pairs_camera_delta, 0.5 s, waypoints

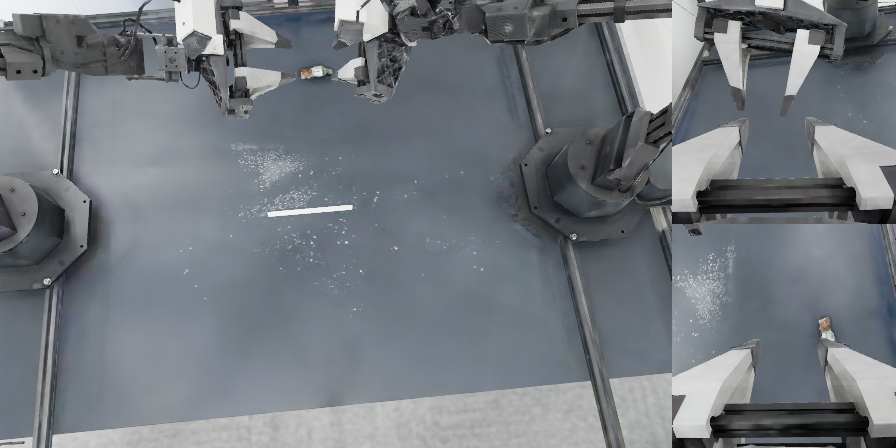R 8 -244 753, -68 5 73, 3 -99 10, 43. L -71 -226 699, 94 -7 33, 13 98 -15, 43. Camera 828, -1 -29 -96

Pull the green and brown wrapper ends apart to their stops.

R: position x=+1 y=-65 z=+153 rotation rx=-11.4 ry=+19.4 rz=-10.3 grip=-9 | L: position x=-8 y=-76 z=+201 rotation rx=-9.0 ry=-14.8 rz=+5.7 grip=-10
